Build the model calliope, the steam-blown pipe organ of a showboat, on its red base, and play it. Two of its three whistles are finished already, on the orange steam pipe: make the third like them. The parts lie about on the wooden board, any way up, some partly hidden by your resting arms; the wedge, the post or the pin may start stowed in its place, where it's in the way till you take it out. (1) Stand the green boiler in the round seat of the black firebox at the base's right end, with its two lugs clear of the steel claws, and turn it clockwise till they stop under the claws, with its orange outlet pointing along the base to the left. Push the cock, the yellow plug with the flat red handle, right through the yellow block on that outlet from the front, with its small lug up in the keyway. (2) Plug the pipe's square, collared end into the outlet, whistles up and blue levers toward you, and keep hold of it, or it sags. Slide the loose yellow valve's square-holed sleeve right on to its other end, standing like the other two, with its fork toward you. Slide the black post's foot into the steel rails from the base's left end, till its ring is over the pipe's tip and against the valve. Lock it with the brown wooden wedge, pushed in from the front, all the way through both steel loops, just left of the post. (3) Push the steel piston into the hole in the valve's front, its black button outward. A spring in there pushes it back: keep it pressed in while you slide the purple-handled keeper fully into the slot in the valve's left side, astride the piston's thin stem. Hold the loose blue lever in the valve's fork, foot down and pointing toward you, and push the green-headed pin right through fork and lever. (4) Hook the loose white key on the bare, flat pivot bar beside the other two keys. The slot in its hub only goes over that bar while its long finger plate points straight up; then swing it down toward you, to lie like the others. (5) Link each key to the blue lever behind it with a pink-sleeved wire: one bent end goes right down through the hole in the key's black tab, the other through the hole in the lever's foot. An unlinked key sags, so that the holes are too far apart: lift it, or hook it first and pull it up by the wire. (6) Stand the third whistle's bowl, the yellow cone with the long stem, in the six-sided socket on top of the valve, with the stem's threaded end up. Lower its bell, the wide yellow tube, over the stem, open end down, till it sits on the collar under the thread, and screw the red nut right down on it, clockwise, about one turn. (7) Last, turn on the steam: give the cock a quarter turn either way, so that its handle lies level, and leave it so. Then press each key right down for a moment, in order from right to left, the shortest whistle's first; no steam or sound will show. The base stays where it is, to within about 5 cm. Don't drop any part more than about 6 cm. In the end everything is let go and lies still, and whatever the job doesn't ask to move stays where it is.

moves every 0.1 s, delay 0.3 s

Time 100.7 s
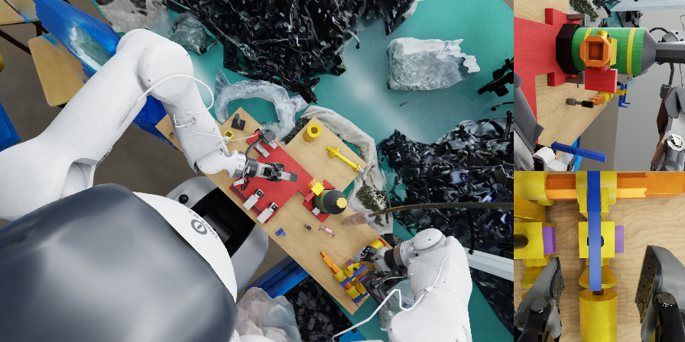C585 R581722194455582466438498579060e566610188 L528707264595526484524404483099e453621310

hold
hold
hold
hold
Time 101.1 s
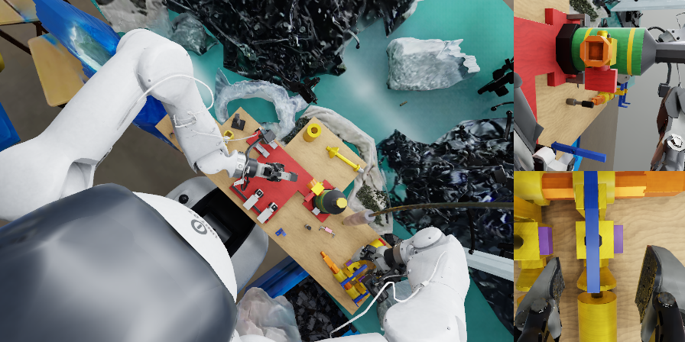C585 R581723194453581466439498579060e566612190 L528707264595526484524404483099e453621310

hold
R497506498
R494510496499499500500
R493508495
R494507495
R495507496
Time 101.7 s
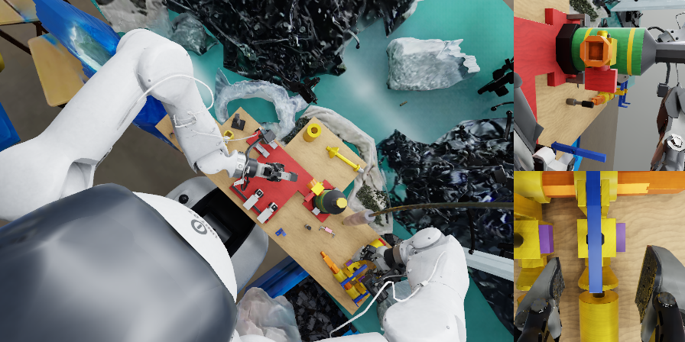C585 R581724194454582466439498579060e566613190 L528707264595526484524404483099e453621310

R494507496
R496504497
R497503497
R497504497
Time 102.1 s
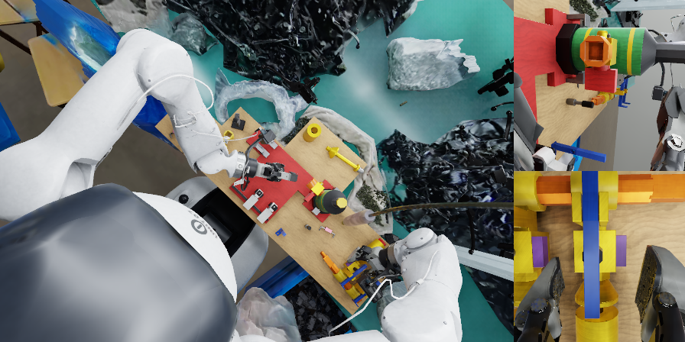C585 R579727193454581465438499579060e566614191 L528707264595526484524404483099e453621310

R496505496
R495505496
R496503497
R498501498e499501505
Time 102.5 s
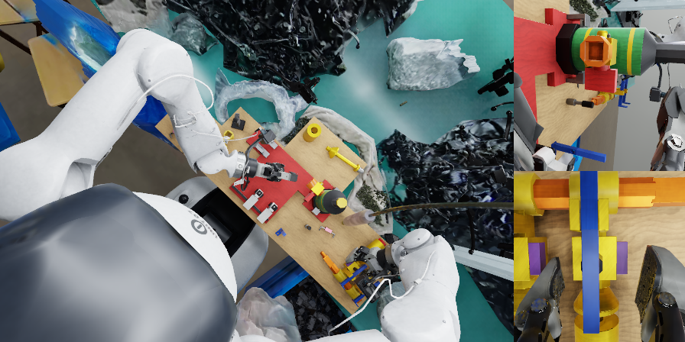C585 R579729192454581465438499579060e566614191 L528707264595526484524404483099e453621310

Re499501505
hold
hold
R499500499500500501460
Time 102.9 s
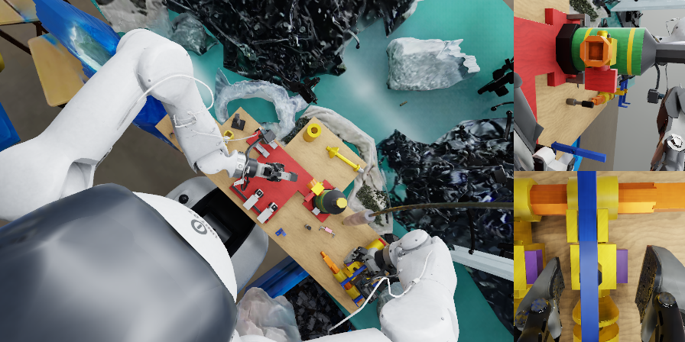C585 R578730191453581465438498579060e566615191 L528707264595526484524404483099e453621310

R500500500500500501460
R500500500500500500460
R500501500500500500460
R500501500500500500460
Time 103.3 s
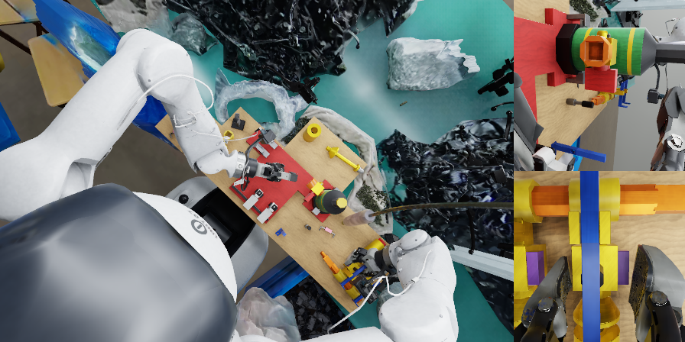C585 R577730191453581465438498579046e566615192 L528707264595526484524404483099e453621310

R500500500500500500460
hold
hold
hold
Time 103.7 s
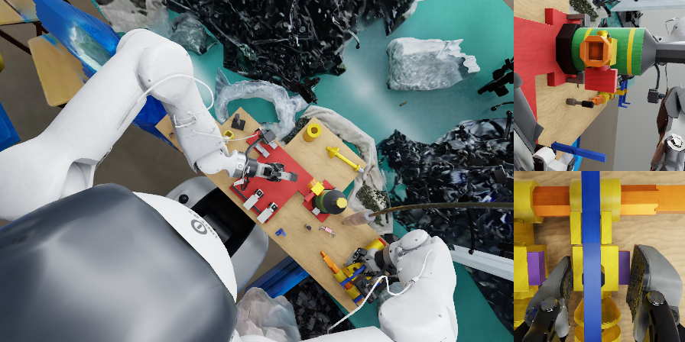C585 R577730191453581465438498579044e566615192 L528707264595526484524404483099e453621310

hold
R500496500
R500491500
R500487500
R500486499
R500486499
R500486499
R500491499
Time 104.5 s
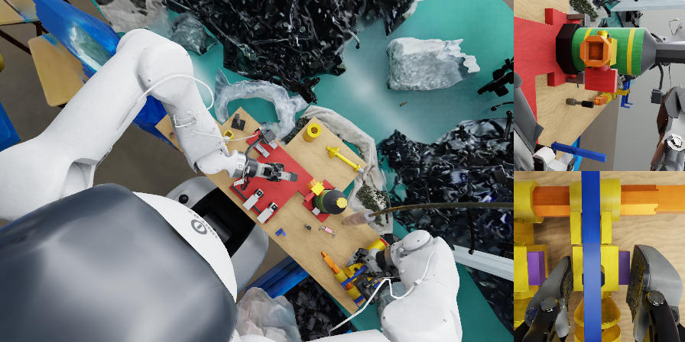C585 R577727191453581465438498579044e566612191 L528707264595526484524404483099e453621310

R500495498
R500498498
R500498498
R500498499
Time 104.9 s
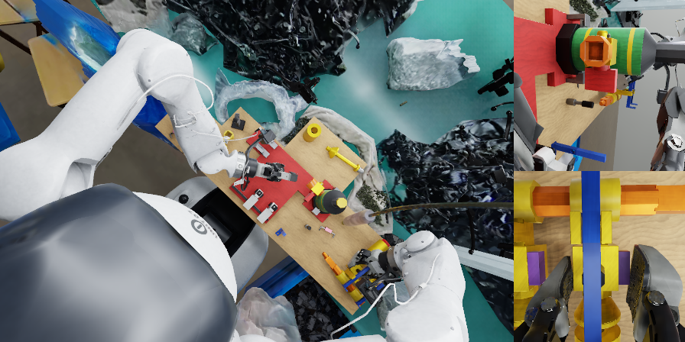C585 R577723191453581465438498579044e566609190 L528707264595526484524404483099e453621310

R500498499
R500498499
R500498499
R500498499
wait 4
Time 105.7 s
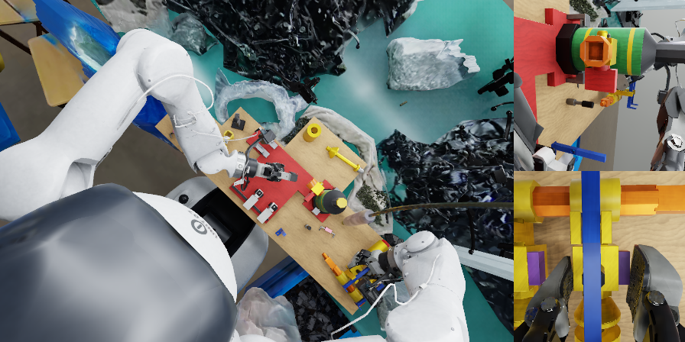C585 R577723191453581465438498579044e566608190 L528707264595526484524404483099e453621310

R493496498501500501490 L501497503500502501500
R486493497501500502490 L503494506501504503500
R475487496502499504490 L507489512502506504500
R470483496503499504490 L508486514502508505500
R478487498502499503490 L506489512502505503500
R479486500503499501490 L507490514503505503500
R474482501505498501490 L507491513502508506500e488481506
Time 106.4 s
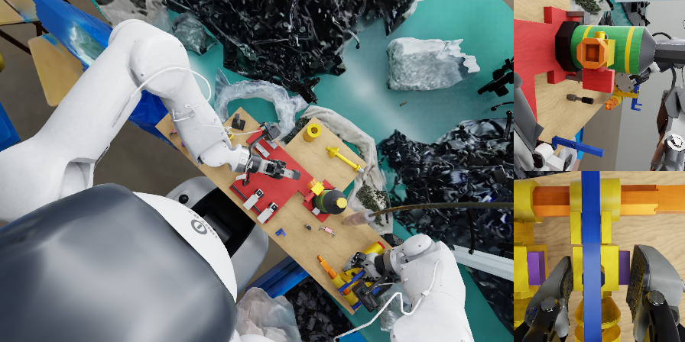C585 R571719190451580466438495578044e565603188 L530705266592531477527406481099e452615311

R467478502505497502490 L511487519503508506500e486478506
R480486502503498501490 L508489513502504502500
R481485504504498500490 L508491512502505502500
R476481506506497498490 L507493512502508505500
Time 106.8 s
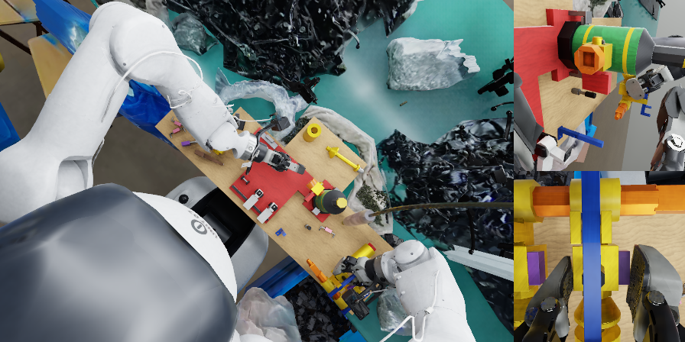C585 R561713189450581469436490576044e563594184 L532702270586539468532409475099e449607313

R469476509507497499490 L512489519503508505500
R481484506504498499490 L508492512502504503500
R483485508504498498490 L508494512502504503500
R478481512506497497490 L507495512502508505500
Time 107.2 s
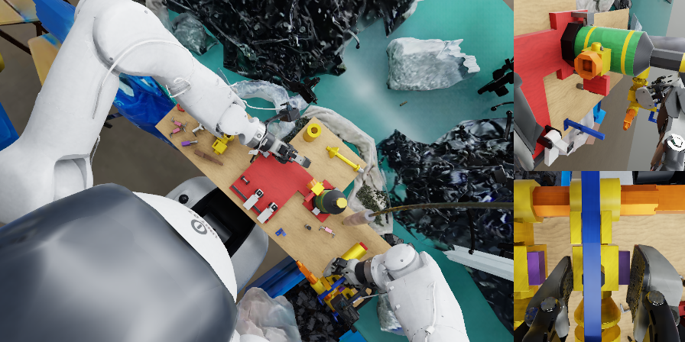C585 R553706191452583472434486573044e559585180 L534699274580546461536412470099e447602313

R472476516508496498490 L512492517503509505500
R483484511506497499490 L509495511502505503500
R484485513506497498490 L508497511502505503500
R481482518508496496490 L507499511501507505500
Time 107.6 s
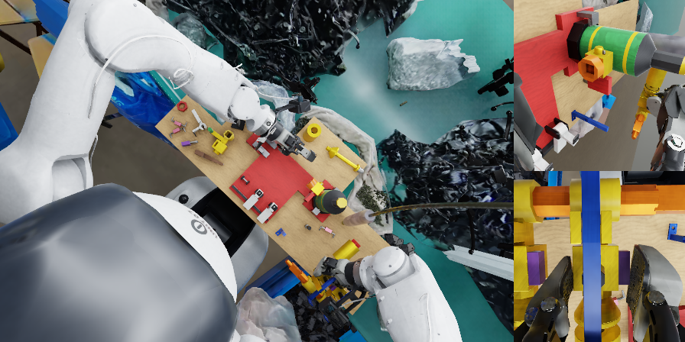C585 R545699194455586477431483570044e554576175 L537697279572552455538415464099e447599313

R475477522509495497490 L511497516502508505500
R485485514506497498490 L508498510502505503500
R486487516506497498490 L507499509502503502500
R483485522508497497490 L505502508501505504500
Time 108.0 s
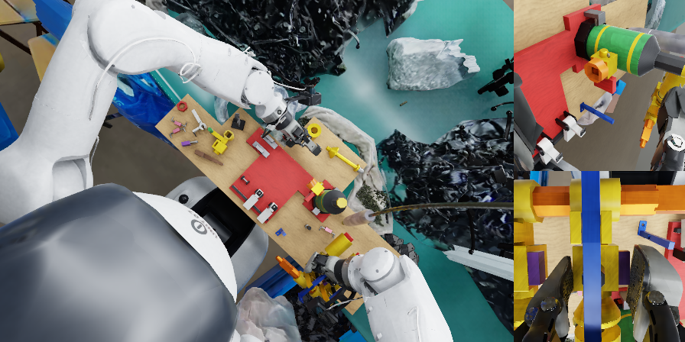C585 R538692200460590483427479565044e548569171 L539696283564558449540418458099e448599312

R478481528510495497490e489492485 L507501511501506504500
R486488517506497498490e494496488 L506500507501503502500
R486489520507497499490 L505500505501502501500
R484488526509497498490 L503501503501503502500
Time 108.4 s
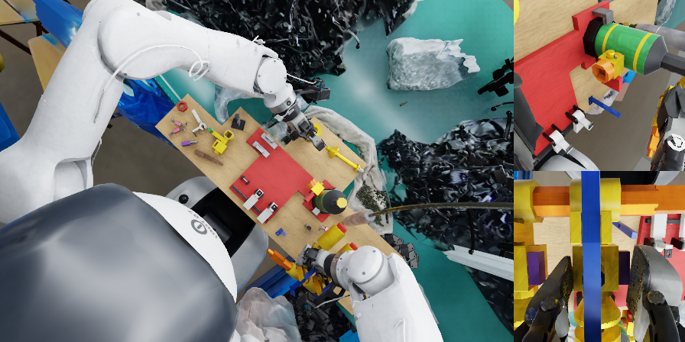C585 R532686207464593490423477560044e543565167 L541696287557562446541422453099e451601310

R481486533511496497490 L504501505501503502500
R488491520507497498490 L503501503
R489494521507497499490 L502501501
R487495529509497499490 Le505498496
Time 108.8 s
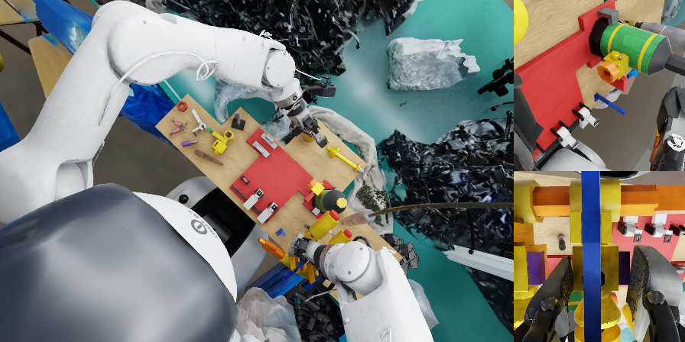C585 R526681216467594499420473554044e541563164 L543696289552564444541423450099e453603309

R484494536511497499490 Le505497495
R489497521507498500490
R490500522507499500490e508506505
R488503531509499499490
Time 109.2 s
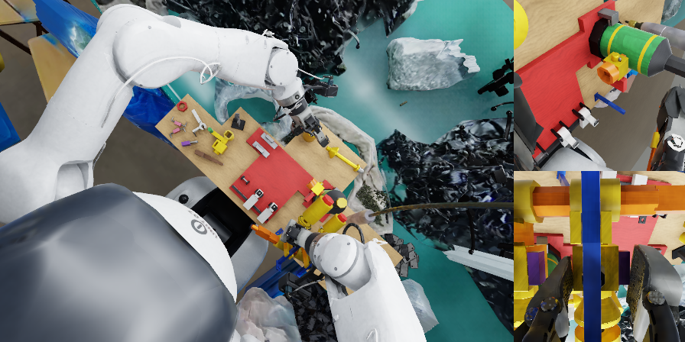C585 R522679226469595509418469548044e541563165 L544697289552564444541423450099e454604308

R486503538511499499490
R491502523507499500490
R493505522507500499490
R493510530510502498490
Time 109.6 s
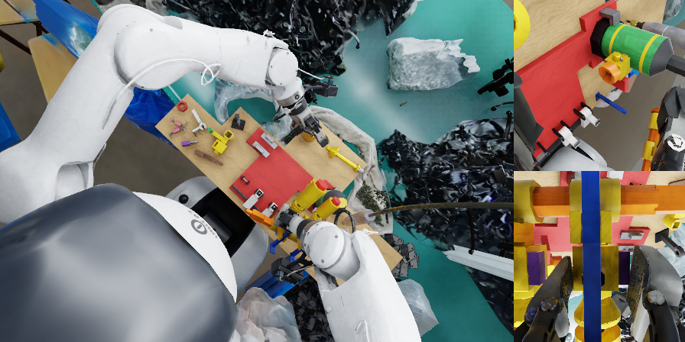C585 R518679237471594519417465543044e543565168 L543697290552565444541424450099e455603308

R490512535511502498490
R492508521506501499490
R494511521506502498490 Le504497496
R496516528510505495490 Le505497495
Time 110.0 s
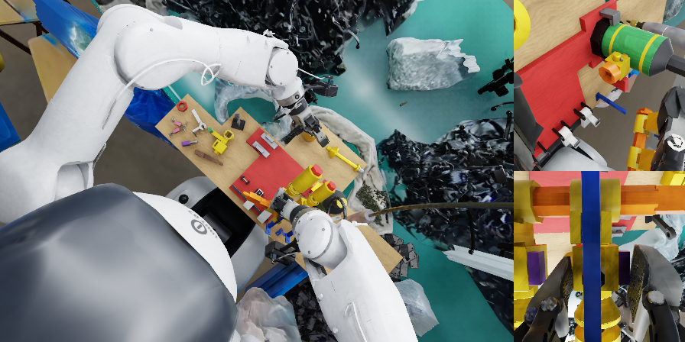C585 R516682248474591531416463540044e545567175 L543697290552565444541424450099e455603308

R495517529510505495490
R494519525509505493490
R496521527510508490490e506524539
R496520524510509488490e503526542
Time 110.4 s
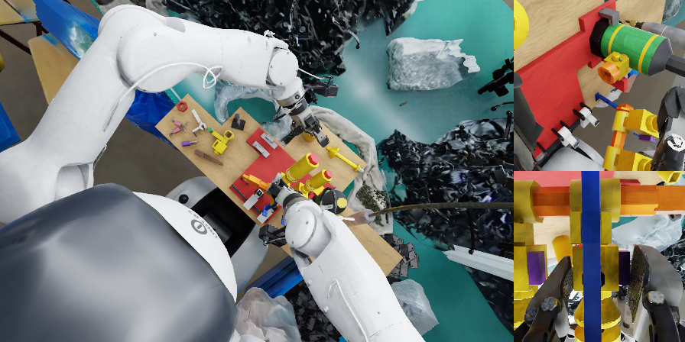C585 R515687258481589543416463540044e548571185 L543697290552565444541424450099e456602307

R495519520509508488490
R496516517508508487490
R498513515507509487490
R496507510504505492490
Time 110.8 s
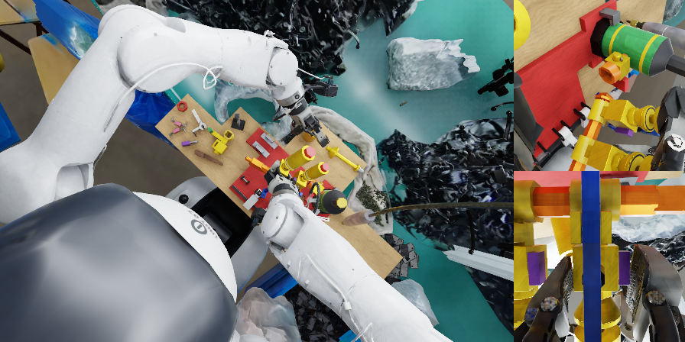C585 R516695268502583556416471546044e549579199 L543697290552565444541424450099e456602307

R497505509504504492490
R502504511506507489490
R499504509504505491490
R497503506503504492490
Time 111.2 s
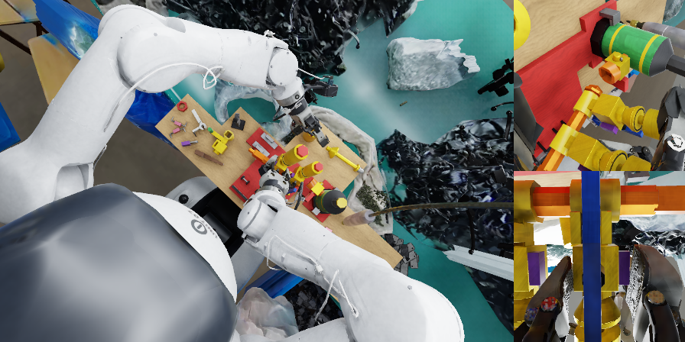C585 R517700273521577560417481553044e545587213 L543697290552565444541424450099e456602307

R501501508504505491490 Le504498496
R500501508504505491490 Le504498495
R499501506503503494490
R499500506503504493490
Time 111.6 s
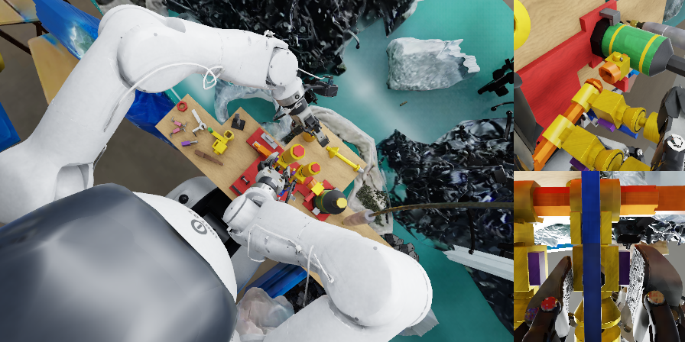C585 R518701275537570561420490559044e540594222 L543697290552564444541424450099e456602306

R502499506503506491490
R499499506502503493490
R498499504502502495490
R500498504502503495490
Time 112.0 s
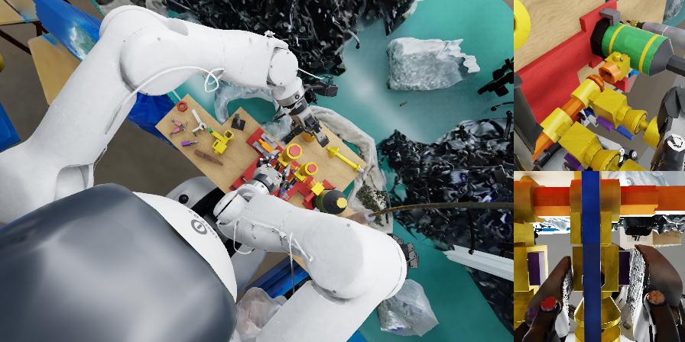C585 R520702277549563560424497565044e535598228 L543697290552565444541424450099e457602305

R500499503502502497490e488502507
R499498503e492499504
R501498502
R501497502
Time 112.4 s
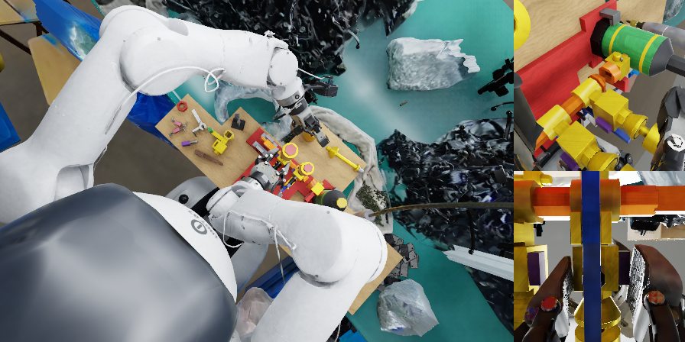C585 R520702278555559559427501568044e530602232 L543697290552565444541424450099e457602305

R500498501
R500498501
R500498501
R500498501
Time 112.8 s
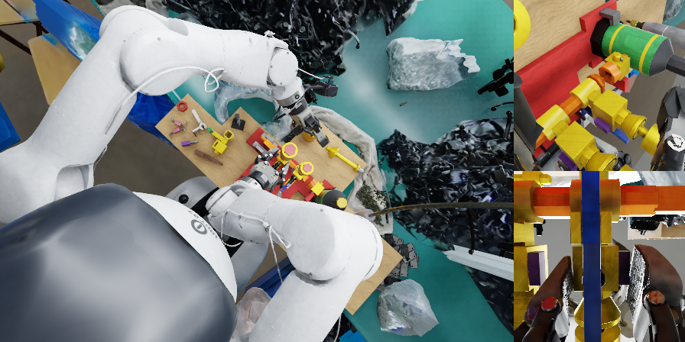C585 R520703278556558559427501568044e529601232 L543697290552565444541424450099e457602305

R500497501
R500497501
hold
hold
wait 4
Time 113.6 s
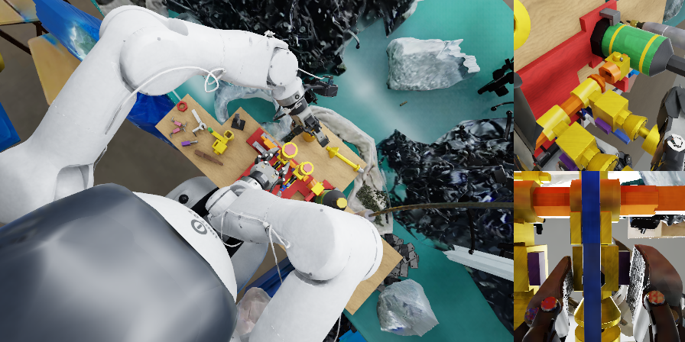C585 R520702279556558560427501568044e529601232 L543697290552565444541424450099e457602305

hold
R502499499
R504498498500500501490
R505498498500501502490
R505498497
R503499497
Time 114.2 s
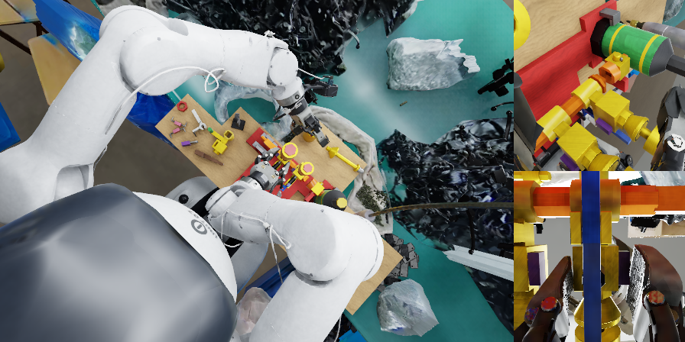C585 R520702278556557560427501568044e529601232 L543697290552565444541424450099e457602305

R502500498
R502500499e495495501
R502501498e494494501
R502500498
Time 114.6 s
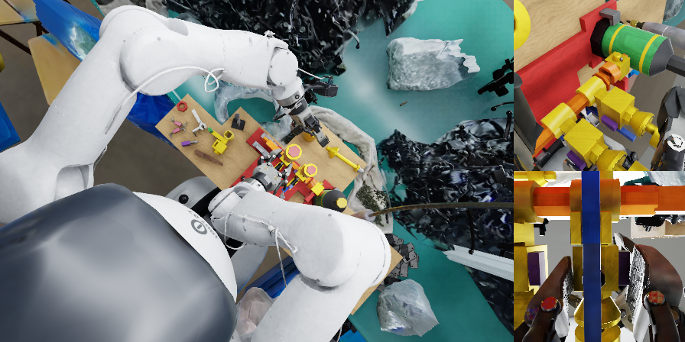C585 R522701277556558559428499569044e531599231 L543697290552565444541424450099e457602305

R503501497
R503501497
R504501497
R505501496
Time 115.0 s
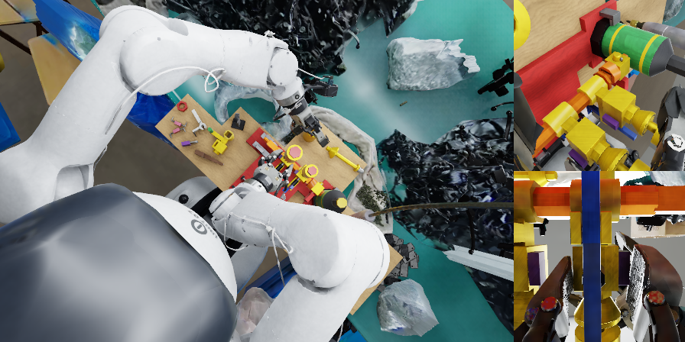C585 R522701277556558559427499569044e529598231 L543697290552565444541424450099e457602305

R505501496
R503500497
hold
hold
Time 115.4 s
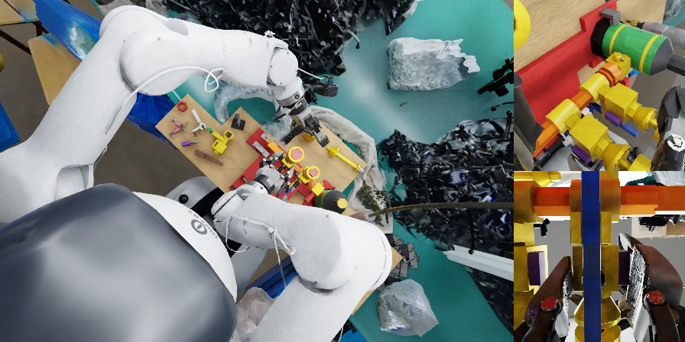C585 R523701276555558559427499569044e530598230 L543697290552565444541424450099e457602305

hold
hold
L495500503501502500461
L490501507503505499461
L482502513505508498473
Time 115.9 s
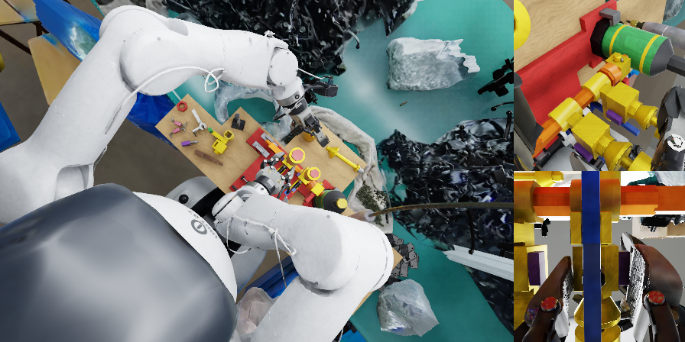C585 R524701275556559559427499569044e530598230 L543697290552565444541424450099e457602305

L476502515506510498492
L470502516508512498500
L466502515509514498500
L478501510506509498500
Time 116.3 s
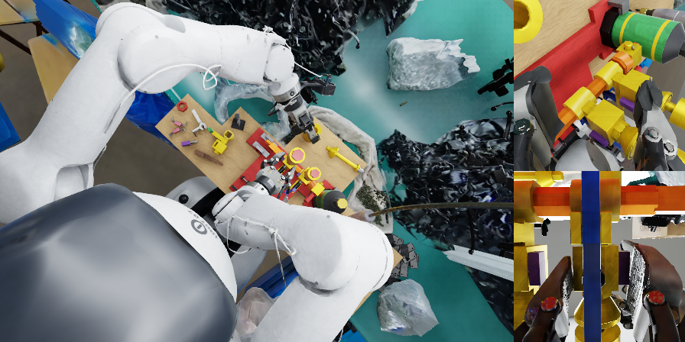C585 R524701275556558559427499569044e530598230 L538697293548566443534426443061e456600306

L477501508506509498500
L469502506508514498500
L464502507509516498500e485487507
L465501505509516498500e481488509
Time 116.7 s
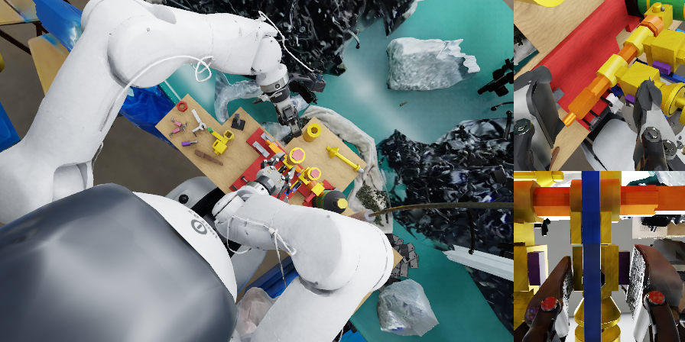C585 R524701275556558559427499569044e530598230 L527698297540571442521431430061e453597307

L470499500507515497500
L471498497507516497500
L471500498507517497500
L472501498507517497500e479493510
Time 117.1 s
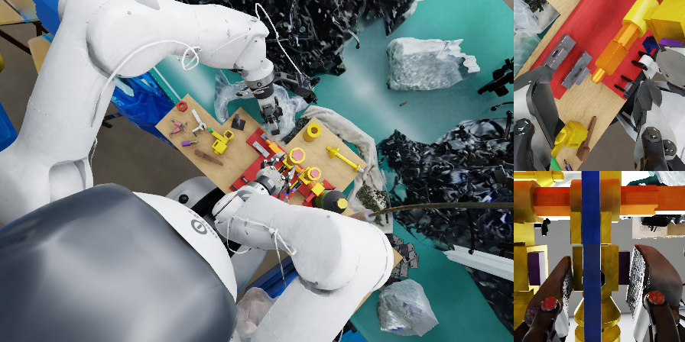C585 R524701275556558559427499569044e530598230 L513699300529578444501441419061e449592309

L475501497507516497500e475497514
L480498493505516496500
L482499492505517496500
L482500494505517496500
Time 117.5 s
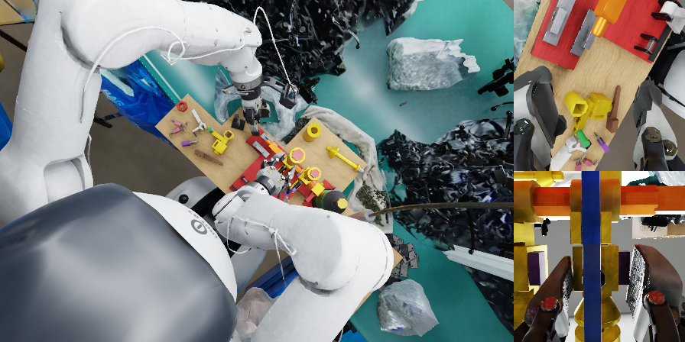C585 R524701275556558559427500569044e530598230 L501700300518583448478451415061e444587310

L483501494505517496500e481500509
L485501494506517496500e480502510
L488502493505517495500
L488502493505517495500
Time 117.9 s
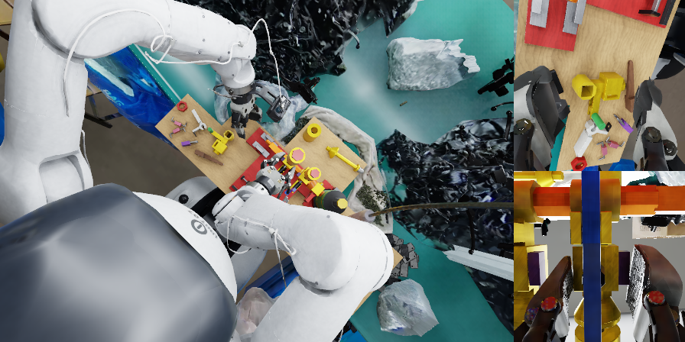C585 R524701275556558559427500569044e530598230 L493700298509587452455460420061e438585312

L489502495506517495500
L490503495506517495500
L490503496506517495500
L491504496506516495500
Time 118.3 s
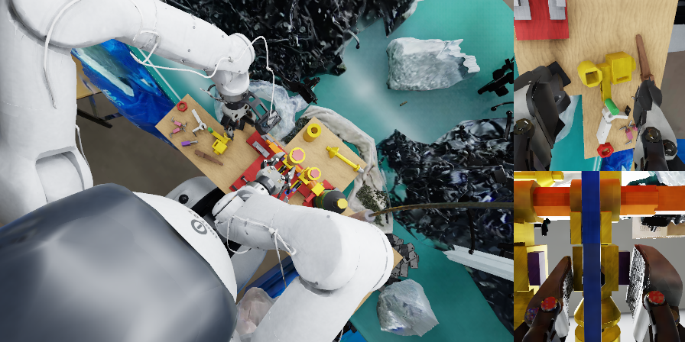C585 R524701275556558559427500569044e530598230 L486702297503591459434471431061e432586315

L492504496506516494500
L492505495506517494500
L492505495506517495500
L493506496507517495500
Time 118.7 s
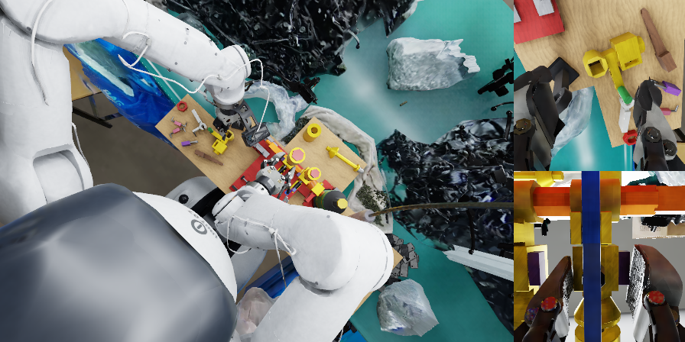C585 R524701275556558559427500569044e530598230 L482704297500595468417482447061e429585316

L494507497507516495500
L493507496507516495500
L493508495508516495500
L493508495508516496500
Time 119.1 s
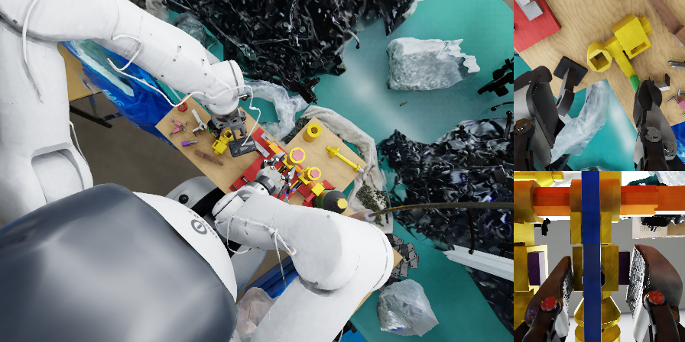C585 R524701275556558559427500569044e530598230 L479707297500598478405493468061e427585316

L492509496508517496500
L492510497508517496500
L491512495508516497500
L491513495509516497500
